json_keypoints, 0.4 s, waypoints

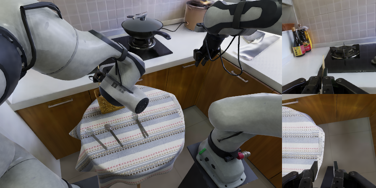R 349 -398 304, 15 8 -99, 1 -100 -8, 35. L 464 98 288, 93 32 -18, 29 -94 -19, 4. Camera -197 92 791, 65 -21 -73, -30 -95 0
{"right": {"points": [330.9, -407.2, 422.5, 348.6, -370.7, 306.2, 349.2, -425.4, 302.1]}, "left": {"points": [353.0, 59.3, 308.9, 468.0, 86.9, 285.2, 461.0, 109.5, 289.9]}}

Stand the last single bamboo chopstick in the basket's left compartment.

{"right": {"points": [330.8, -407.4, 422.4, 348.4, -370.9, 306.2, 349.1, -425.4, 302.0]}, "left": {"points": [352.7, 57.2, 246.8, 467.1, 88.5, 226.4, 461.0, 107.2, 230.3]}}
